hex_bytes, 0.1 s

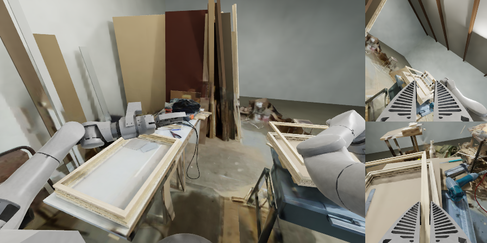R 845 465 470, 75 67 -1, -18 18 -97, 21. L -5 265 559, 94 -4 34, 21 -72 -66, 44. Base. Camera 575, 0 45 89, 100 -1 0

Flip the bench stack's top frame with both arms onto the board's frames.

7E784682B800800800FFF8008008008008008009F0800800800
